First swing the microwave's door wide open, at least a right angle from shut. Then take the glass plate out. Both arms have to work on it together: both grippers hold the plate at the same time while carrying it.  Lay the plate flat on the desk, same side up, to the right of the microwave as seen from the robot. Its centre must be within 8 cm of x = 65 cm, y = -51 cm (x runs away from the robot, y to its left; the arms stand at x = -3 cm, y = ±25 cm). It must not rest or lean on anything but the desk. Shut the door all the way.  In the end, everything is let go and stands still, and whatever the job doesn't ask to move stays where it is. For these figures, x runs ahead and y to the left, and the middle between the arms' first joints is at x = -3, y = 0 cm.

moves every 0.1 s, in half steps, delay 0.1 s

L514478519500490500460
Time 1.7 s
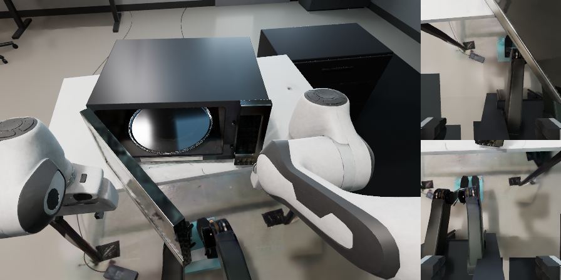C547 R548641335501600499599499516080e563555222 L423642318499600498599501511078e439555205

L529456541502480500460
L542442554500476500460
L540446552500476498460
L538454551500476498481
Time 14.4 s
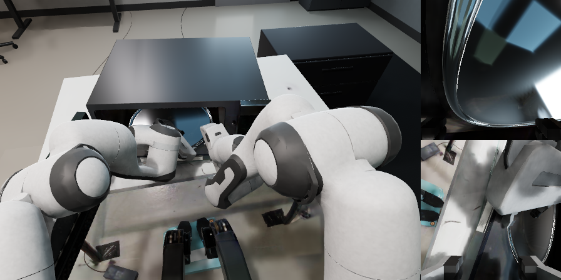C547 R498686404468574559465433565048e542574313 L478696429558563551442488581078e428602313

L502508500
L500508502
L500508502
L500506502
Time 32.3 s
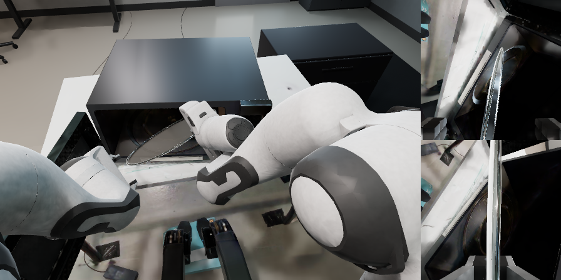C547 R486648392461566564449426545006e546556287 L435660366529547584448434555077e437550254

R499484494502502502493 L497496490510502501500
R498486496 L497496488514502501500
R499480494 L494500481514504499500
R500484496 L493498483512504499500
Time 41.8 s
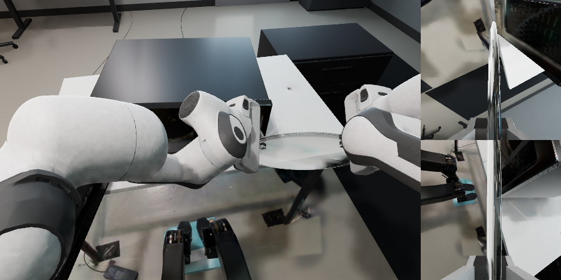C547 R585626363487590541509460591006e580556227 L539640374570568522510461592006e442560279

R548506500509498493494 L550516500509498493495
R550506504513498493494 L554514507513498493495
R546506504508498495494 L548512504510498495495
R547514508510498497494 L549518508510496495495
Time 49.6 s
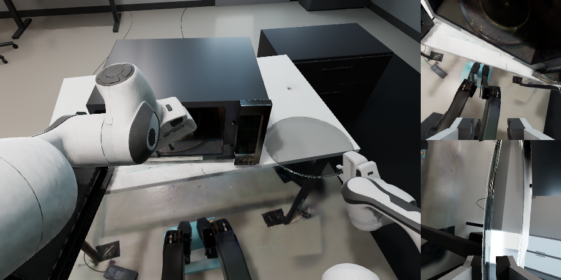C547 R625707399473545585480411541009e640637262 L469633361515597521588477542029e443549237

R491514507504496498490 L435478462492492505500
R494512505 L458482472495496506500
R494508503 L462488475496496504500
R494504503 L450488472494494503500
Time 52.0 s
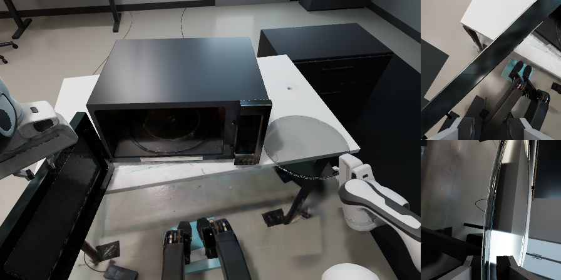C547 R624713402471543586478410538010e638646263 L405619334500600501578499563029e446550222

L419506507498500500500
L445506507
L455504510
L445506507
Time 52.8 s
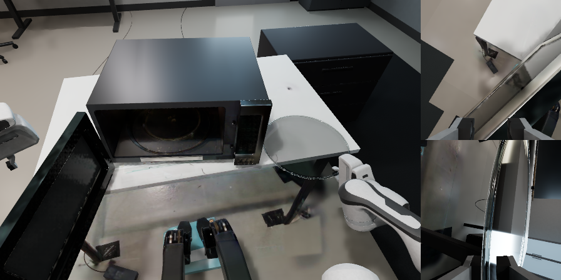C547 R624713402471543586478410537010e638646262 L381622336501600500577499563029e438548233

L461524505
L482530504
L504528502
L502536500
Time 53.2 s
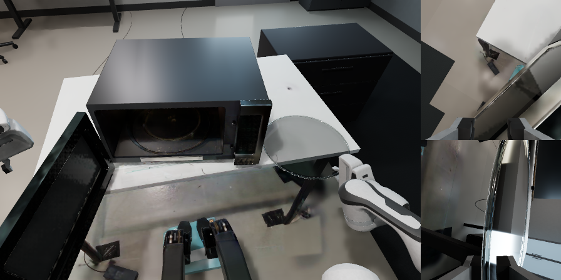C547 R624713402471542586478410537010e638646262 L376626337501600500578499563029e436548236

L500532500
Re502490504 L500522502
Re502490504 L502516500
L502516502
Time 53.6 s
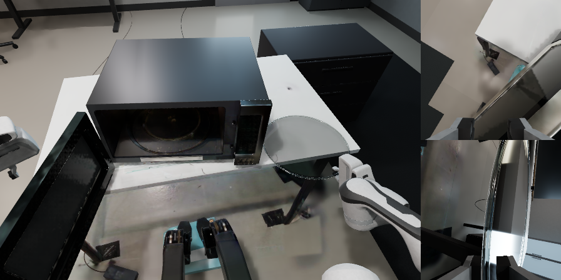C547 R624713402471542586478410537010e638646262 L376632337501600500578499563029e435548237

L502518502
L502518502
L502516500
L502510502
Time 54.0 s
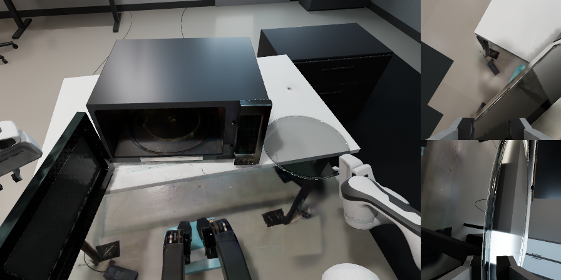C547 R624713402471542586478410537010e638645262 L377635337501600500578499563029e435548238

L500504502
hold
hold
R500498502500500498535 L514500503
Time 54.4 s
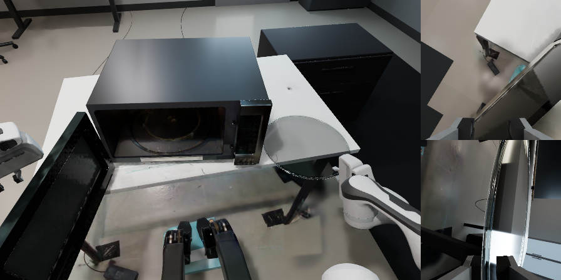C547 R624713402471542586478410537010e638644263 L377636337500600500578499563029e435548237

R500498502500500498535 L526500502500502502500
R500500500500500500531 L534500497500504502500
R499506494500500500509 L531498491500504500500
R506506478 L531500489500504500500
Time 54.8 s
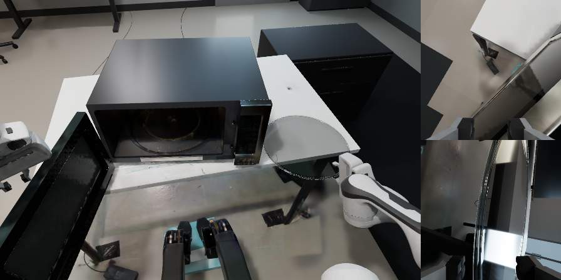C547 R624713402471543586478410537045e639644263 L382636337500600500579500562029e437548236

R513500467 L541500489500506500500
R520500452 L555502489500508500500
R521500446 L559502489500506498500
R519498447 L565502492500508498500
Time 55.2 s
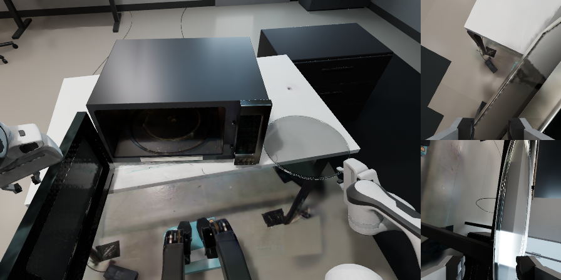C547 R627713395472542586478410537045e639644256 L390635336499600500582500558029e440548231

R516496449 L571502496500510500500
R509496471 L549502496
R506488478 L548502498500504498500
R506482480 L554500503500506498500
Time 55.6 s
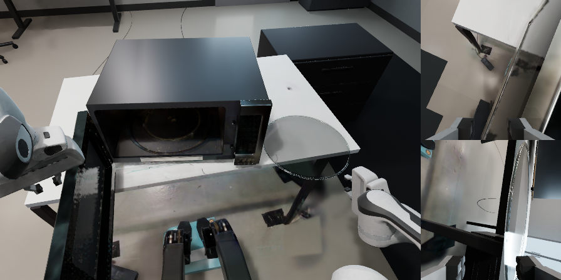C547 R631713387471542586478410537045e639643247 L401636335499600500584501554029e443549227

R510478477 L562500505500508500500
R500500500 L500500500500500500500
R500500500 L500500500
R499502506 L470500495
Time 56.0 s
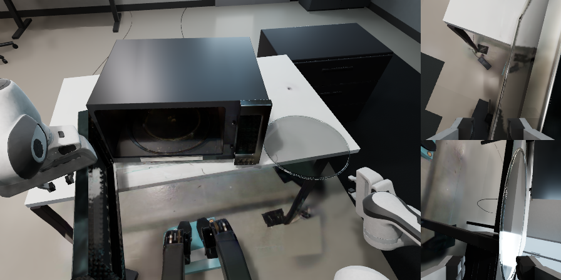C547 R632710385471542586478410537045e639641243 L408636336499600501586500551028e443549226

R506496495 L480500498
R503498494
hold
hold
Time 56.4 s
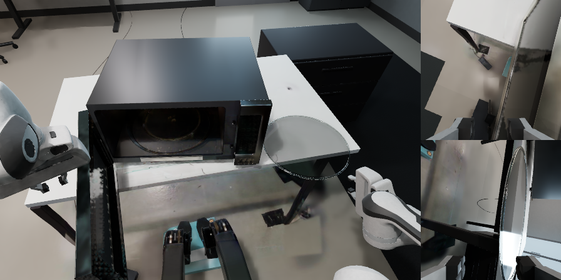C547 R632710384471542586478410537045e639641244 L405636336500600501585500552028e443549227

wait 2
R503478492 L510500499500502500500
R508456483 L520500500498504500500
R510442475 L530500501
R508444473 L528498500500504500500
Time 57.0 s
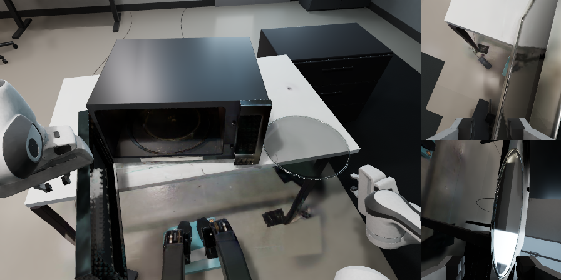C547 R633704383472542586477410537045e639637242 L407636336500600500586500550028e443549226

R506450476 L528498502
R506448478 L528500502500504500500
R508448477 L536502505
R508446475 L540502505500504498500
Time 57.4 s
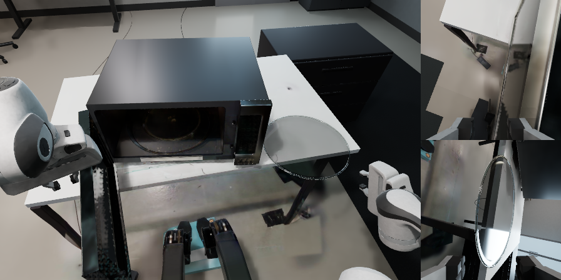C547 R635695379472542586477410537045e638630237 L411635337499600500588501548028e444549226

R503470484 L541502508500506498500
R501490494 L541500508500506498500
R498506502 L543500512500506500500
R500504502 L547500516500506498500
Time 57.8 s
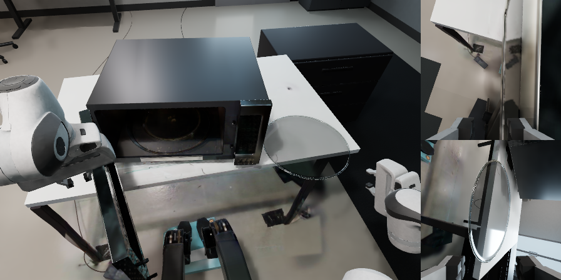C547 R636688376471542586477410537045e637624232 L420636339499600500589501545028e444549226

L550502520500506498500
L550502522500506498500
L552502525500506500500
L554500529500508500500
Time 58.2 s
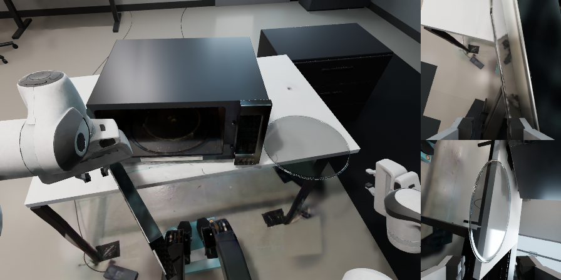C547 R636688376471542586478410537045e637624232 L428636342499600500591500541028e444549228

L555500533500508498500
L553502535498508498500
L551502537498508498500
L549500540500508500500
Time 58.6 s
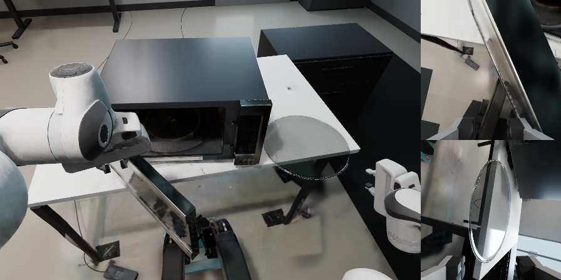C547 R636688376471542586478410537045e637625232 L440636350500600500594500535028e443549234

L547500542500508500500
L544500544500508500500
L542500546500508500500
L540500548500508500500
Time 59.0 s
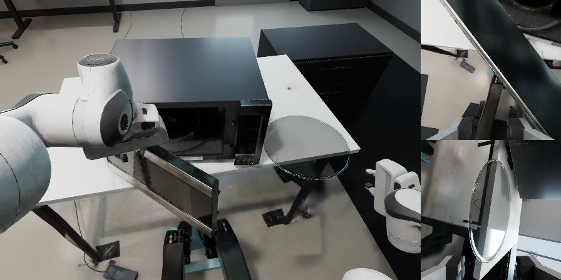C547 R636688376471542586478410537045e637625232 L449636358500600500596500529028e441549243

L538500549500508500500
L534500551498508500500
L534500553498508502500
L532498553500508502500
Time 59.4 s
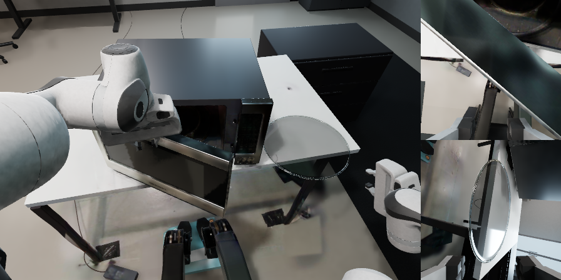C547 R636688376471542586478410537045e637625232 L457636368500600500597500523028e439550254

L527498555500506500500
L525500554498506500500
L521498558498508500500
L521498558500508500500
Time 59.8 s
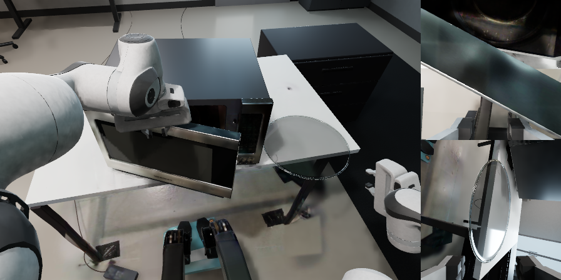C547 R636688376471542586478410537045e637625232 L462636380500600500598500518028e437553266

L516498552500508500500
L510498543500506500500
L508498527
L506498521498504500500
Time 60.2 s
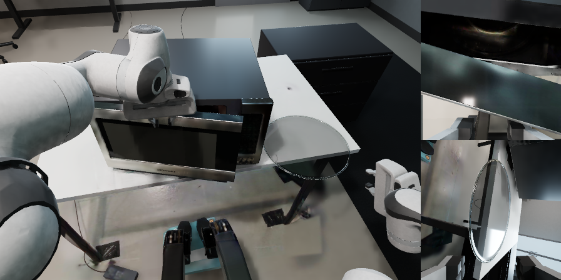C547 R636688376471542586478410537045e637625232 L465636390500600501599500513028e436558275

L504498518
L504498524500504500500
L502500518
L503498512
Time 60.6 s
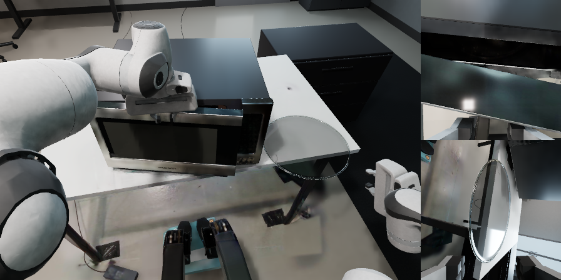C547 R636688376471542586478410537045e637625232 L466636394500600500599500511028e435560279

L503498512500504502500
L503498514
L503500516
L503500512
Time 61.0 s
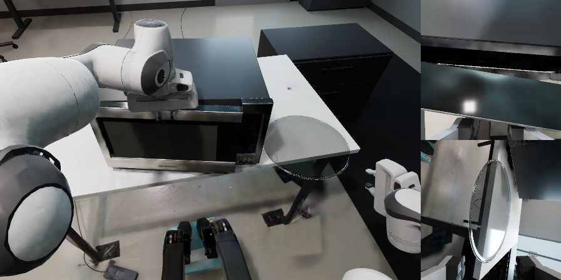C547 R636688376471542586478410537045e637625232 L466636397500600500600500509028e435562282

L502498504
hold
hold
hold
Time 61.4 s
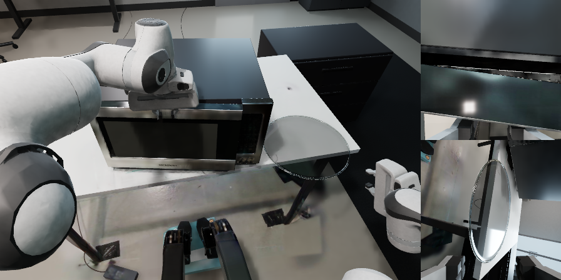C547 R636688376471542586478410537045e637625232 L466636398500600500600500509028e435563283

L500498504
L499498512
L499500512
L501502514
L499500512
L501498512
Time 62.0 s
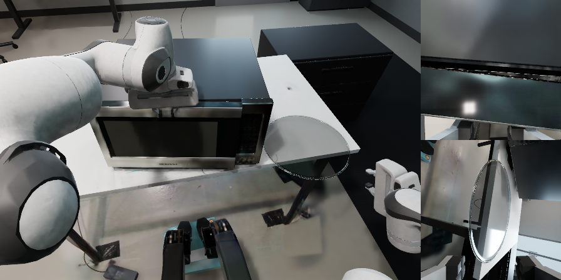C547 R636688376471542586478410537045e637625232 L466636400499600500600500509028e435564285

L501500514
L501500514
L501500514
L501500514
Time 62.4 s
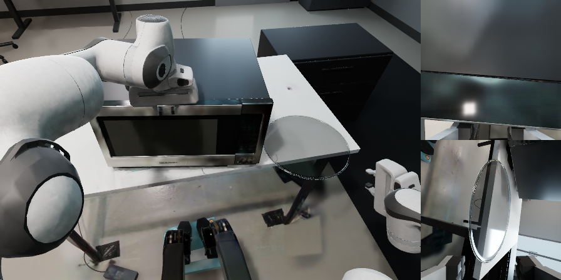C547 R636688376471542586478410537045e637625232 L466636402499600500600500509028e435565287

L500500500
hold
hold
hold
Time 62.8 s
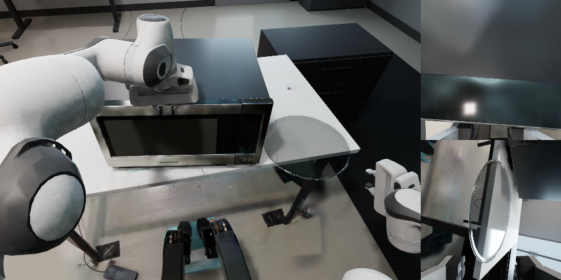C547 R636688376471542586478410537045e637625232 L466636403499600500600501509028e435566288

L500490478
L502480458
L501470438
L503472440
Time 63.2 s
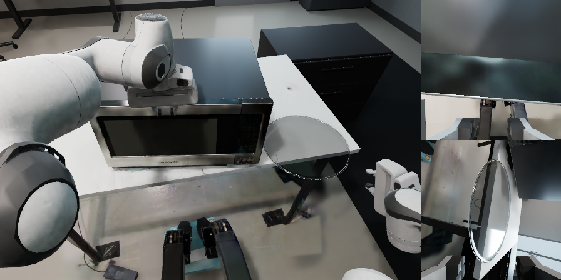C547 R636688376471542586478410537045e637625232 L466633397499600500600501510028e436562283

L502482450
L501490470
L502492476
L502492476
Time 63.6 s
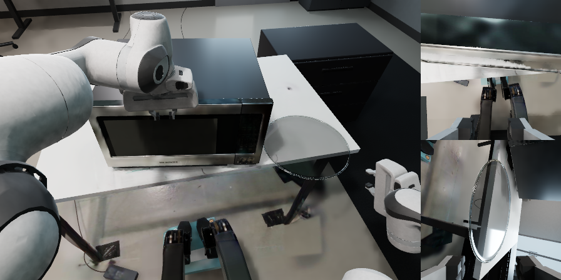C547 R636688376471542586478410537045e637625232 L466629389499600500600501510028e437557273

L502490474
L502490480
L499494486
L501496486
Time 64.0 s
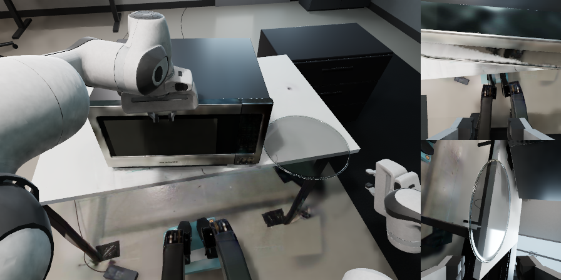C547 R636688376471542586478410537045e637625232 L467627385499600501600501510028e437555269

L501494484
L501492484
L501494488
L501498494
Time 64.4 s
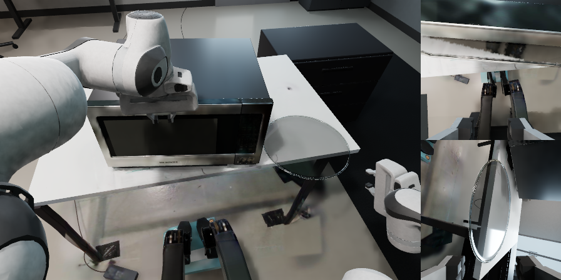C547 R636688376471542586478410537045e637625232 L467626382499600501600501510028e438554267

hold
hold
hold
hold
hold
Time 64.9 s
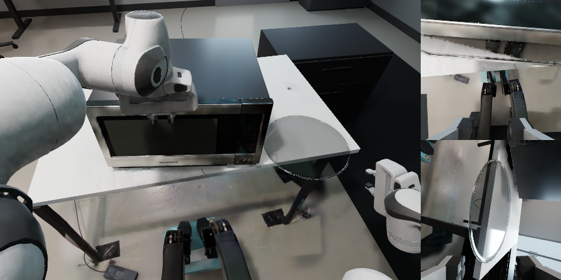C547 R636688376471542586478410537045e637625232 L467626382499600500600501509028e438554266

hold
hold
hold
hold
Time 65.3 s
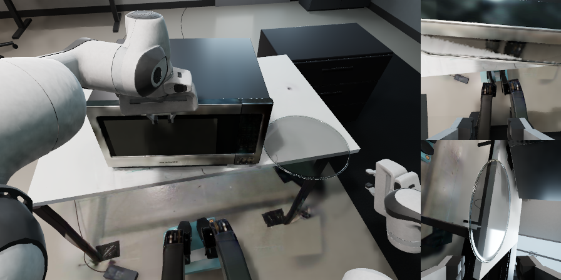C547 R636688376471542586478410537045e637625232 L467626382499600500600501509028e438554266

hold
hold
hold
hold
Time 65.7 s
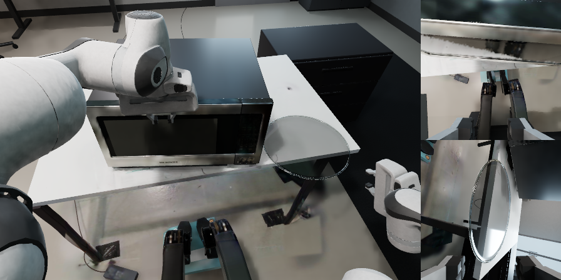C547 R636688376471542586478410537045e637625232 L467626381499600500600500509028e438554266

hold
hold
hold
hold
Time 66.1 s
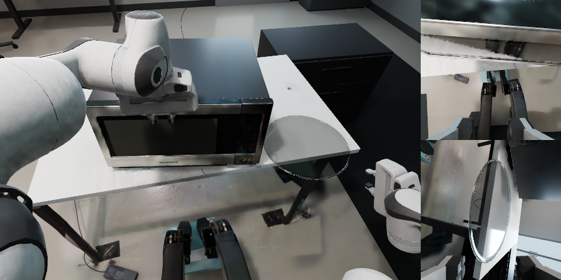C547 R636688376471542586478410537045e637625232 L467626381499600500600500509028e438554266

done
